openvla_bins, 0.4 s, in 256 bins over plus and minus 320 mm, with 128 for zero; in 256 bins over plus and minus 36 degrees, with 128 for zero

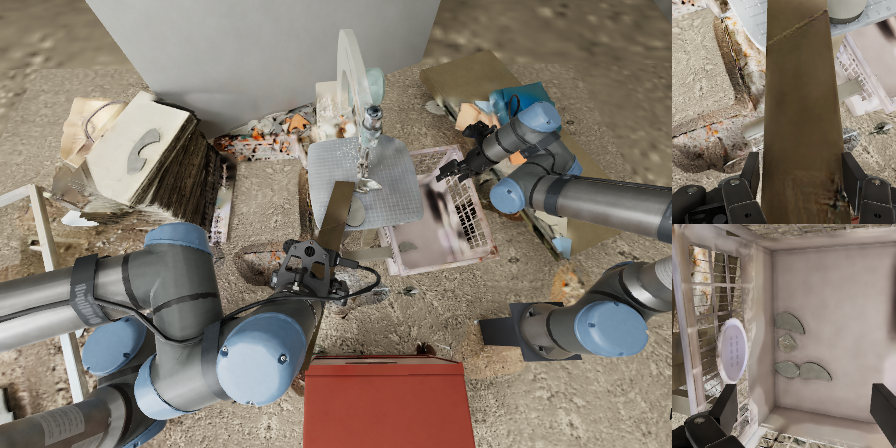R 364 -143 884, -35 32 88, 92 -4 38, 87. L -37 103 560, 12 -10 99, 96 25 -9, 56. Camera 1143, 1 -38 -92

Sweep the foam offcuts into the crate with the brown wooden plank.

128 128 128 128 128 128 253 136 130 127 128 122 113 48
